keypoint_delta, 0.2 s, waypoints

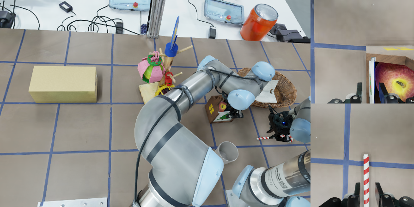R 686 904 406, 0 100 0, -14 0 99, 25. L 464 861 482, 2 100 -2, -16 2 99, 27. Camera 954, 12 86 50, 99 -14 0

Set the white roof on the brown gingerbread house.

R500500500501500496500500505 L500480501500500495499501504
